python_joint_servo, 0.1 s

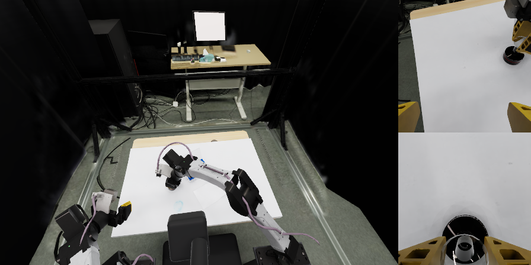R joints 49 140 120 -43 -12 -23, 353 148 62, 13 47 -88, 97 -26 0, 31. L joints 37 39 30 -40 45 39, 224 336 175, 80 -28 -53, -33 -95 0, 74. Camera -49 19 865, 67 -5 -74, -9 -100 -2
right.servo_j([0.852, 2.441, 2.087, -0.758, -0.204, -0.404])
right.gripper.move(0.031)
left.servo_j([0.651, 0.687, 0.525, -0.697, 0.788, 0.682])
left.gripper.move(0.074)

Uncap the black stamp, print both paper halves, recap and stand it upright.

right.servo_j([0.852, 2.440, 2.096, -0.770, -0.204, -0.404])
right.gripper.move(0.055)
left.gripper.move(0.075)
